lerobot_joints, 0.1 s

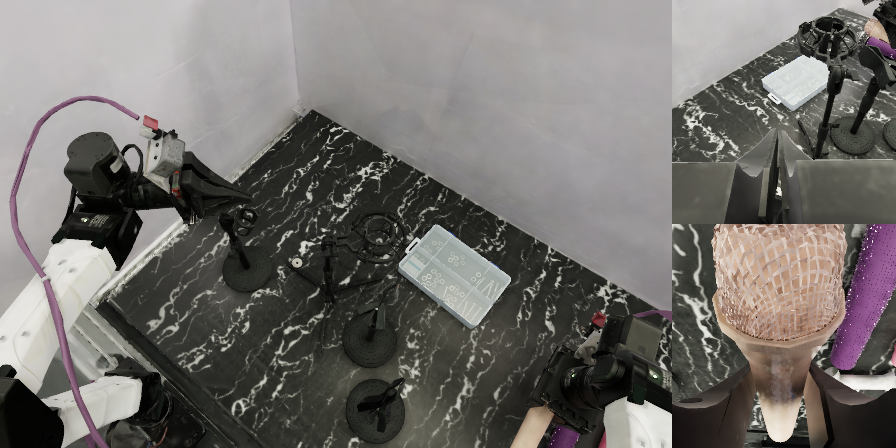R joints 7 125 112 -70 -2 6, 419 -243 104, 13 4 -99, 2 -100 -4, 33. L joints 33 71 54 13 79 6, 339 324 316, 69 -73 -1, -73 -69 -3, 0. Camera 149 -3 853, 39 29 -87, 61 -79 0
{"right_j1.pos": 6.7, "right_j2.pos": 124.5, "right_j3.pos": 112.1, "right_j4.pos": -69.6, "right_j5.pos": -1.7, "right_j6.pos": 6.1, "right_grip.pos": 37, "left_j1.pos": 32.6, "left_j2.pos": 71.1, "left_j3.pos": 53.9, "left_j4.pos": 13.0, "left_j5.pos": 78.7, "left_j6.pos": 6.1, "left_grip.pos": 0}

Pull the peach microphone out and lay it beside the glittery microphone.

{"right_j1.pos": 5.7, "right_j2.pos": 128.9, "right_j3.pos": 109.1, "right_j4.pos": -68.6, "right_j5.pos": -0.5, "right_j6.pos": 5.5, "right_grip.pos": 0, "left_j1.pos": 31.1, "left_j2.pos": 72.7, "left_j3.pos": 51.9, "left_j4.pos": 19.0, "left_j5.pos": 75.9, "left_j6.pos": 1.4, "left_grip.pos": 0}
